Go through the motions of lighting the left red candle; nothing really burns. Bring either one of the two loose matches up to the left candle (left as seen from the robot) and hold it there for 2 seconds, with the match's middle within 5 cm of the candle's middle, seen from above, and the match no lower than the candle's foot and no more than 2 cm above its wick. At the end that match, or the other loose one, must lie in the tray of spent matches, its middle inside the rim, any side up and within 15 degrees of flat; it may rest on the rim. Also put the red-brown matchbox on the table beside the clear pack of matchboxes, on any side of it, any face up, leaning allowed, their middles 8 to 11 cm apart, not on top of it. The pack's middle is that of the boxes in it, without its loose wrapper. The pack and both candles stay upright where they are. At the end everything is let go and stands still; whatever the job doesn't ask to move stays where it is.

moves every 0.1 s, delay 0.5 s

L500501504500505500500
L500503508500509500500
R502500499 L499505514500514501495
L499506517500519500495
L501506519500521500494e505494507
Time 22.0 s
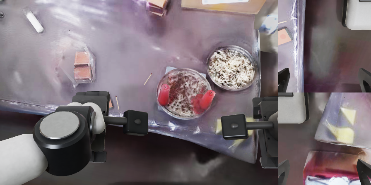C569 R560649279499600499501501600089e617563228 L473650282500600501498501400089e417563230

L499506519500520501500e506496508
L501504521501520501494
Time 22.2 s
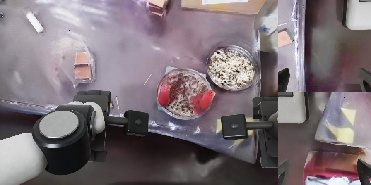C569 R560649279499600499501501600089e617563228 L473650284500600500493500400089e417563230

L502504520501520500500
L501507519501520500495
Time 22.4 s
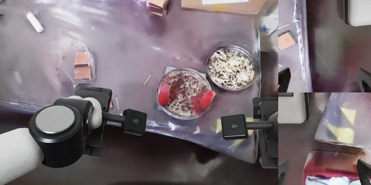C569 R560649279499600499501501600089e617563228 L473652287500600500480500402084e417562231

L500510518500520500500
L501513516499520500494
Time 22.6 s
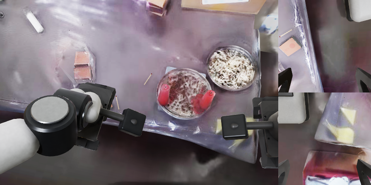C569 R560649279499600499501501600089e617563228 L472654290500600499467499406081e418562232

L501514516499520501500
L502515515500521501495
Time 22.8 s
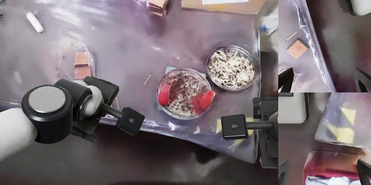C569 R560649279499600499501501600089e617563228 L472654293500600500457500410078e419562233

L503516515500521500500
L503518515500520500494
